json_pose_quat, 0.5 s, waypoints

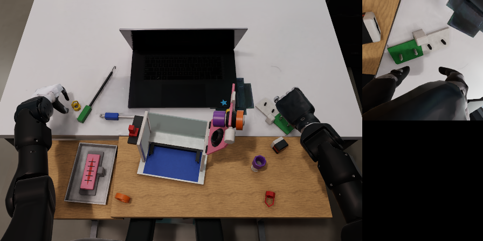R 614 -290 87, 44 -15 -89, 79 53 30, 45, tips 11 86 164, 11 152 178, -5 101 117, -19 108 113, -38 117 110. L 606 401 30, 5 -26 -97, 96 26 -2, 33, tips 10 102 158, 11 158 162, 26 112 111, 34 109 111, 57 108 108. Camera 133 -19 880, 47 4 -88, 9 -100 0
{"right": {"position": [0.614, -0.290, 0.087], "rotation": [0.233, 0.481, 0.844, 0.045], "gripper": 0.045, "thumb": [0.011, 0.086, 0.164], "index": [0.011, 0.152, 0.178], "middle": [-0.005, 0.101, 0.117], "ring": [-0.019, 0.108, 0.113], "little": [-0.038, 0.117, 0.110]}, "left": {"position": [0.606, 0.401, 0.030], "rotation": [0.097, 0.600, 0.789, -0.088], "gripper": 0.033, "thumb": [0.010, 0.102, 0.158], "index": [0.011, 0.158, 0.162], "middle": [0.026, 0.112, 0.111], "ring": [0.034, 0.109, 0.111], "little": [0.057, 0.108, 0.108]}}

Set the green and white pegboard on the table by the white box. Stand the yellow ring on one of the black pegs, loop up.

{"right": {"position": [0.628, -0.281, 0.064], "rotation": [0.315, 0.362, 0.867, -0.132], "gripper": 0.043}, "left": {"position": [0.606, 0.400, 0.028], "rotation": [0.097, 0.601, 0.789, -0.087], "gripper": 0.038}}
